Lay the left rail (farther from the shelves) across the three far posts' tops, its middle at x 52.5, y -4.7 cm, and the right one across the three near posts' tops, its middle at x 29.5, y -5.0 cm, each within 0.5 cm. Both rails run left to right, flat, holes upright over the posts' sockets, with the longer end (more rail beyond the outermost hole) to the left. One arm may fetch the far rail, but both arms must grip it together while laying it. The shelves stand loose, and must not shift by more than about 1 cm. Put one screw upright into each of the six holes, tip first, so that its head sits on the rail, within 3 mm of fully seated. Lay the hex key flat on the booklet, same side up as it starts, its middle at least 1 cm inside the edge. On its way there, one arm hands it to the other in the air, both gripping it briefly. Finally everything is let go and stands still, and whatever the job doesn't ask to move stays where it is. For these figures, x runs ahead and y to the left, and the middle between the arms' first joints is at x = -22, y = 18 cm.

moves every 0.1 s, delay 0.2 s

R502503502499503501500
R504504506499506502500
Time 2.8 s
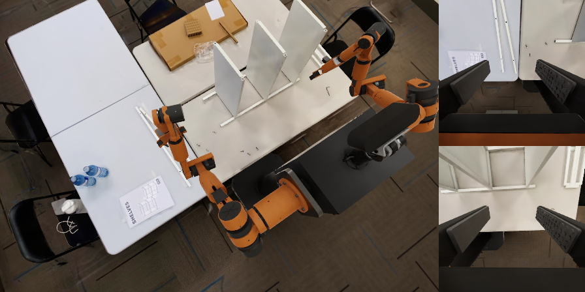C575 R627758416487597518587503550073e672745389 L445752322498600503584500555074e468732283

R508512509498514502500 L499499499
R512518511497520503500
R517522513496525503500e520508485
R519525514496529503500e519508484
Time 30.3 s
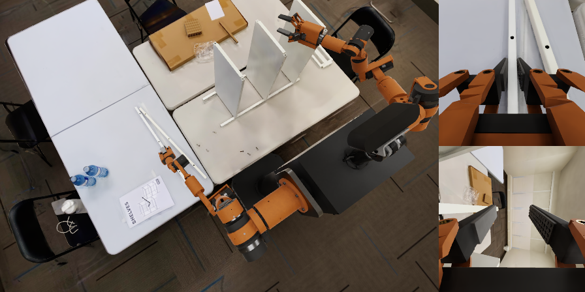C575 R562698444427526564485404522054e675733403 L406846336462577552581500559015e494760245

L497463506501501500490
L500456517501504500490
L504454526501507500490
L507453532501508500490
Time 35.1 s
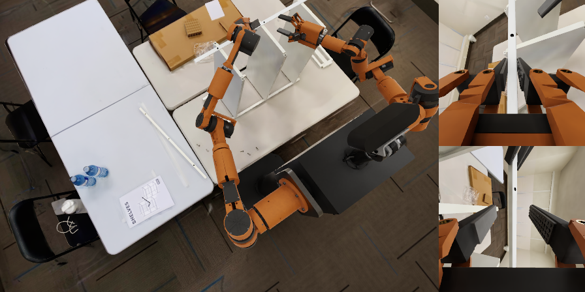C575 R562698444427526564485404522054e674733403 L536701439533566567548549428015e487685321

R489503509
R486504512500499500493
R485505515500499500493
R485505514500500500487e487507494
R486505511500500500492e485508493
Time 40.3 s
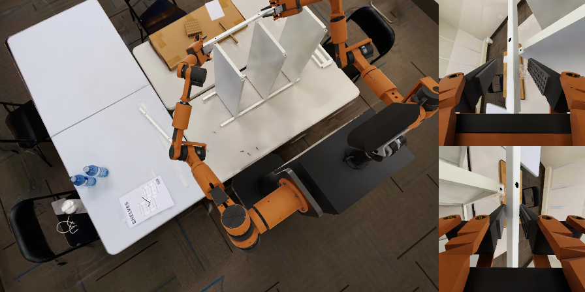C575 R551717477442569543460430559022e642715410 L485717433524554581540570441052e459708298

hold
L502501501500500500491
L503503502499500501491
L503502502499500501484
L502499502500500500491
L501499501500500500462
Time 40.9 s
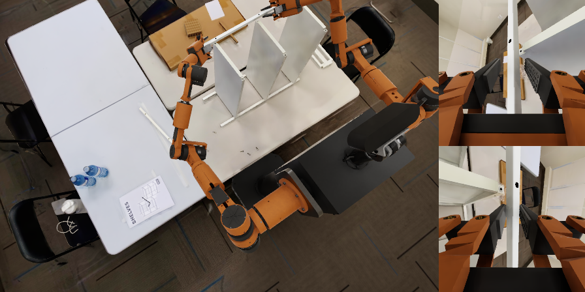C575 R551717477442569543460430559022e642715410 L485717434524554580539570441038e459707298

L500500500500500500469
L500500500500500500480
L500500500500500500479
L500500500500500500479
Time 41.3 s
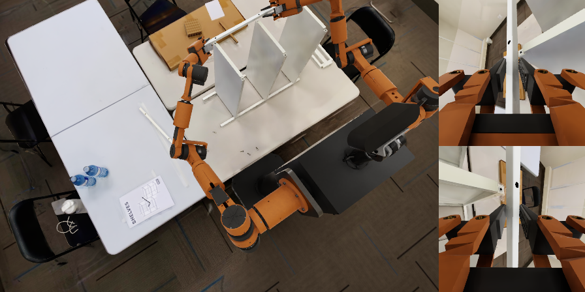C575 R551717477442569543461430559022e642716410 L485717434524554580539570441022e460707299

hold
R500502500 L499502499
R500505500 L498504498
R499507500 L498507499
R499509500500500501490e493509492 L499508500
R499509500e492510491 L499507499
R498509499 L499507499
R500505500 L499504500
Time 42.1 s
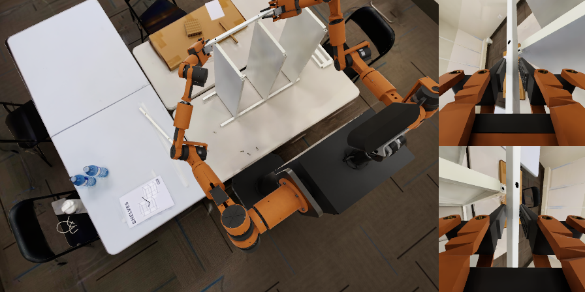C575 R551720477441568543461429559022e641718408 L485719434524554580539571441022e460708298

hold
hold
hold
R500501500 L500501500
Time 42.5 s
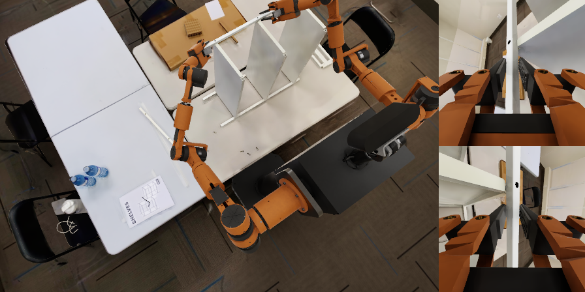C575 R550722477441568543461429559022e641720407 L485721433524555580539570440022e460709297

R500502500 L501502500
R500502500 L500503500
R500502500 L500502500
R500502500e492502495 L500502500
R500503500e490503494 L500502500
R499502500
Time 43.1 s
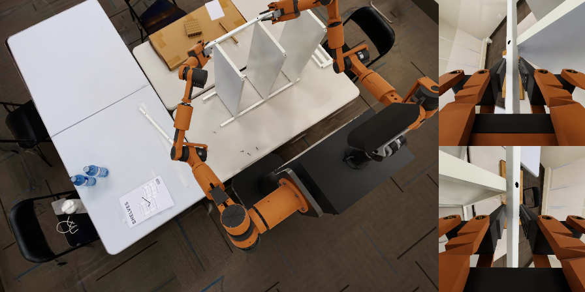C575 R551722477441568543461429559022e641720406 L485722434524554580539570441022e460710297

R500502500 L500502500
R500502500 L499502500
R500503500 L500502500
R500500500 L500500500
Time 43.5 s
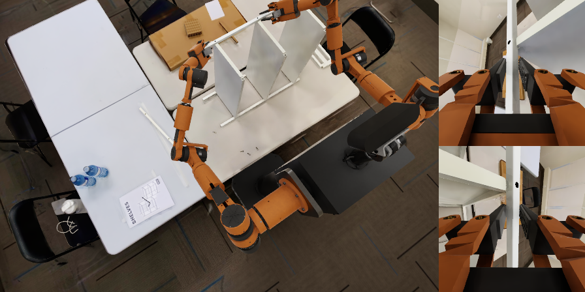C575 R550722477441568543461429558022e639721405 L485722434524554581539571441022e460710297

R500500500
hold
hold
L501501500
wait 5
R500501500500500500521 L500500500500500500521
R500501500500500500521 L500500500500500500521
R500500500500500500518 L500501500500500500519
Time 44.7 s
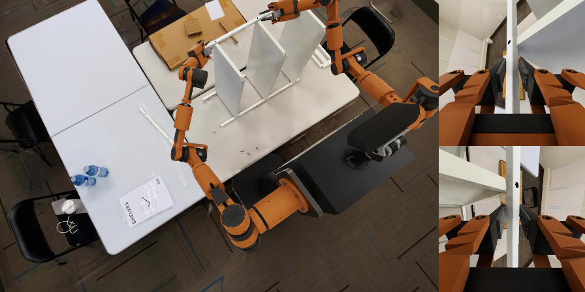C575 R550722477440568543461429558023e639721405 L485722434524554581539571441022e460710297

L499500500500500500505
hold
hold
hold
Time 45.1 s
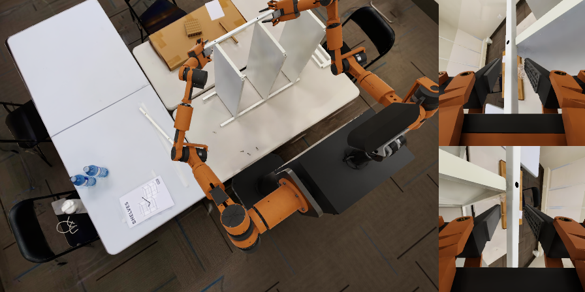C575 R550723477440568543461429558040e639721405 L485722434524554580539570441041e459711296

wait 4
R504495497 L499497495
R508491494 L497494490
R512482484500498501500 L499488478500502502500
R516473475500497503500 L501483468499503503500
R513470462501493505500e503508495 L504501458495506506500
R508471451502489507500e502511492 L508519450492509509500
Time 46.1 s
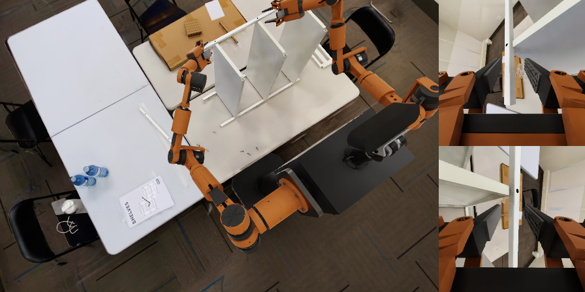C575 R555715470438566542461428557040e641722405 L485717425525555580536571439041e455711292

R507477445503487507500 L503534453490509509500
R508482442504486506500 L497544459489508509500
R508489441505485505500 L492548465489506509500
R508494440506484504500 L489551469489506508500
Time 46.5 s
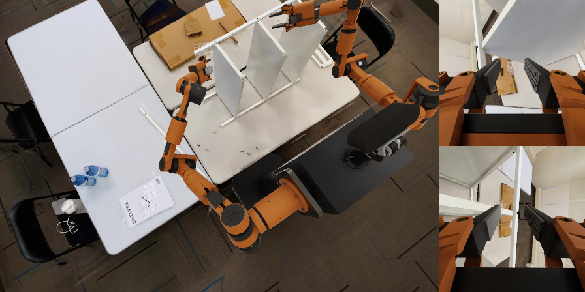C575 R558704447424558531459421547040e643727402 L486730405526569567518565426041e449712285

R507502439506483502500 L487552473490505507495e500512490
R506508440507482501500 L486553476490504507495e502514491
R503515441508482499500 L487554477490505507494
R501521442508481498500 L486553477490505506500
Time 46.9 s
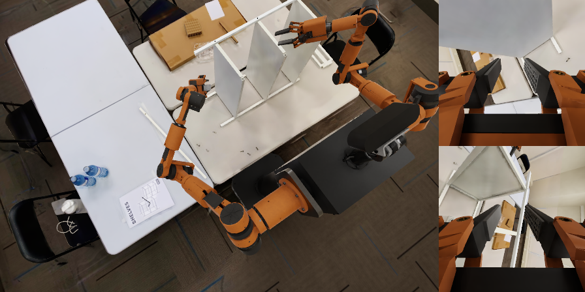C575 R562703420416552516453416526040e647734396 L482754392523582553504553416036e447715279

R498527446508481497495 L487553475490505506500
R495533448508482496495 L488553474491506507500
R493539452508484495495 L489552473491507507500
R492543456508485493500 L490552471490507507500e510517495
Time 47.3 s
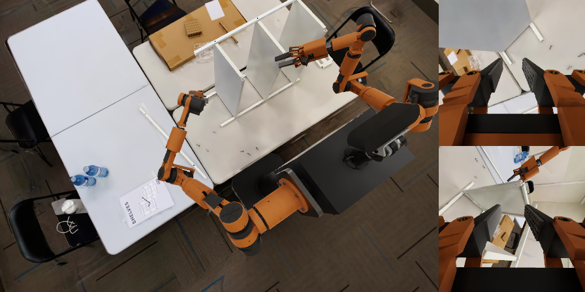C575 R562713400416554501446416504038e650741390 L477773383519590540493542410034e447718277

R492547461508486491500 L492550469490508507494e512521494
R492549464509487491500 L494550467491508507494
R493552467509488490500 L493549466491508507500
R495554470509489489500 L493548465491508506500
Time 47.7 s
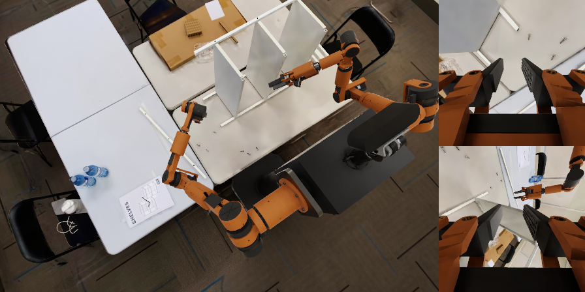C575 R559732381424564490439424479036e652748382 L472796370512596525478527406030e450725274

R497554471509489489494 L492548465492507506500e515524488
R499554472510489489494 L491548466492507506500e519528487
R500555472510489489495 L492548468493505505500
R500555473509490489500 L491546470494504505500
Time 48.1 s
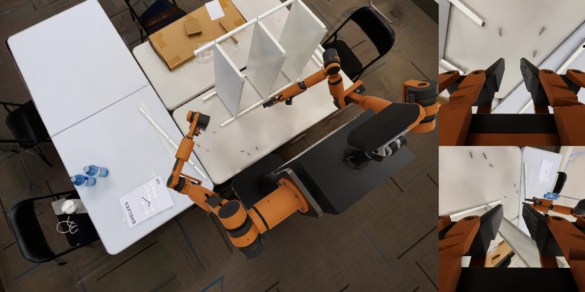C575 R557755368437577488433439457032e654753376 L468817355504599511464512407028e454732269

R501554472509489489500 L493538476496504504500
R501554471509489489500e494503494 L496530482497502502500e516517491
R499553470508489489500 L497520488e517516494
R497552469508488489500 L501512493498500500500
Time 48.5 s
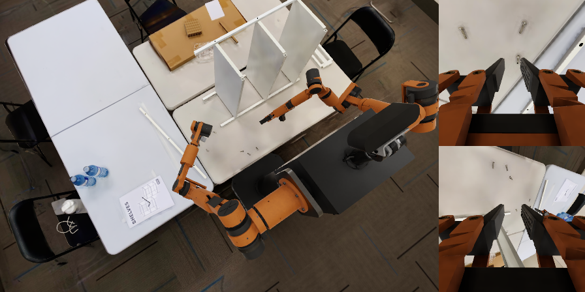C575 R557783354455589491434460436029e653755370 L464836343497600503458502409028e459739265

R494552469507489489500 L501506497
R492551469506489489500
R490551469505490489500
R489552470504491489500 Le506505497
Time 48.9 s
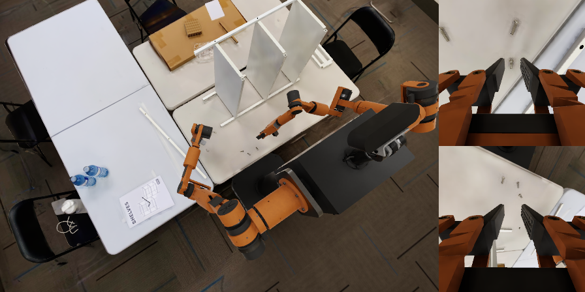C575 R556803342470595494440477424029e647756365 L465840340498600501458500409028e462742264

R488550474504492489500 Le507506497
R487549477504493489500
R489541483504495491500e472497462
R492533489503497493500e479498462
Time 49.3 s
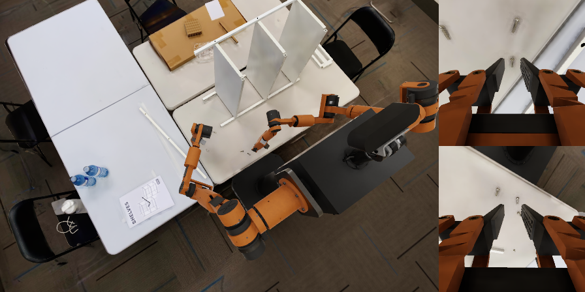C575 R550828329490599499449494414029e633755354 L464840341498600501458500409028e464743264

R497523491501499496500
R499513496501499498500
R499506498
Re501501494
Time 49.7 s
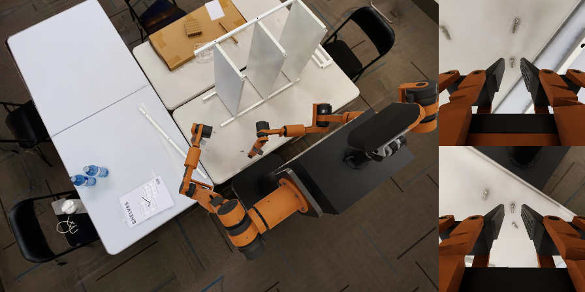C575 R549839326497600502451500413029e626754344 L464840341498600501458500409028e464743264

Re502502495
hold
hold
hold
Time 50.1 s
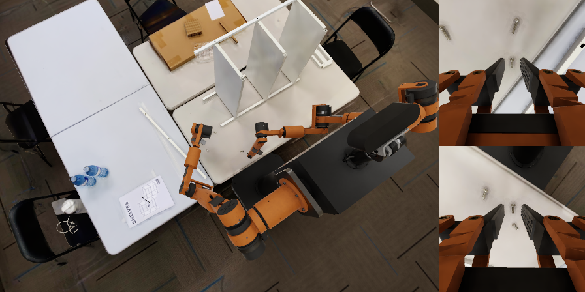C575 R548839327497600502452501412029e626754343 L464840341498600501458500409028e464743264

R502504499499502500500 L502503500
R504507497499503500500 L503507499501499500500
R504509497 L503509499
R503509498500502500500e506504490 L503510499
R502509499e505504489 L502510499
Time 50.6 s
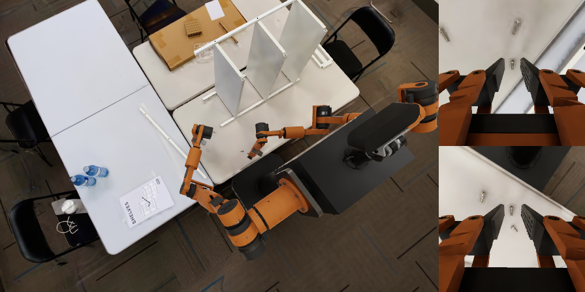C575 R549841325497600501450500413029e626755341 L465842340498600502458501409028e465744264

R501510499 L501510500
R500507500 L500508500
R500505500 L500505500
R500503500 L500503500
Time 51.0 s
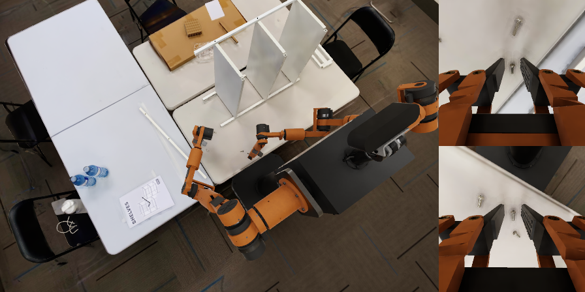C575 R550845326497600502448500415029e628756339 L466846341498600502459501409028e466745264

hold
hold
hold
L500501500
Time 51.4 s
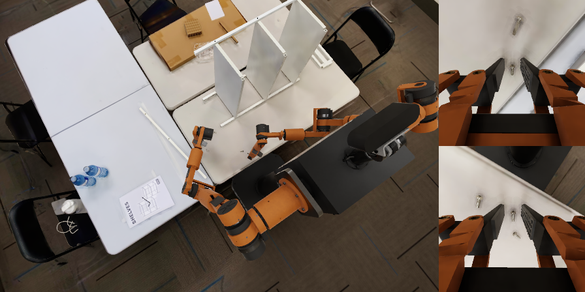C575 R550846326497600502448500415029e627756339 L466847341498600502459501409028e467745264

L500502500
L501502500
L501502500
L500502500
L500502500
L500502500
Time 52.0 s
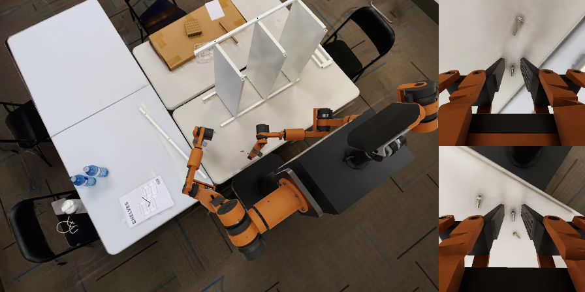C575 R550846326497600502448500415029e627756339 L466848341498600502459501409028e467745264

L500502500
L500500500
hold
hold
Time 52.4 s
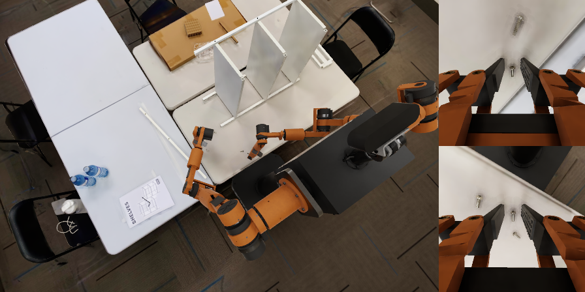C575 R550846326497600502448500415029e627756339 L466848341498600502459501409028e467745264

hold
L500501500
L500502500
L500501501500500500479
L500500501500500500479
L499500501500500500488
L499499500
L500497501
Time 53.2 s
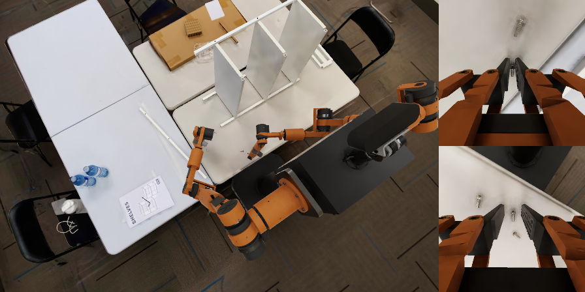C575 R550846326497600502448500415029e627756339 L466848341498600502459501409009e467745264

hold
hold
hold
hold
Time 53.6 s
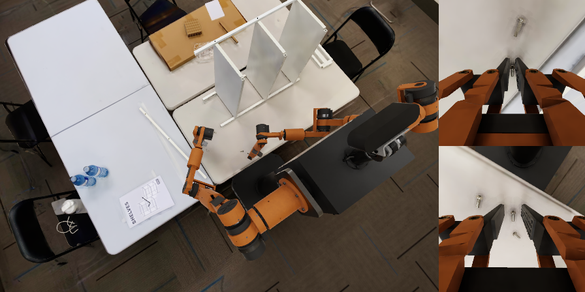C575 R550846326497600502448500415029e627756339 L466847341498600502459501409009e467745264

hold
R500501500
R500502500
R500502500
R500502499
R500502499
R500502500
R500502500
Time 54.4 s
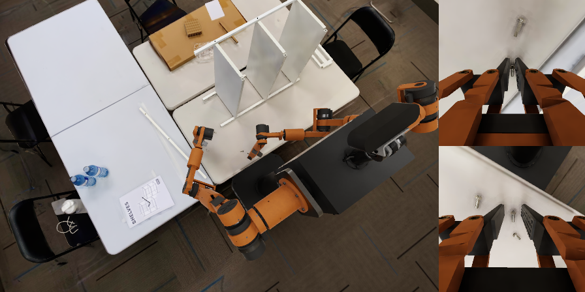C575 R550847326497600501448500415029e627756338 L466847341498600502459501409009e467745264

R500502500
R500502500
R499502500e502501495
R500502500e502501494
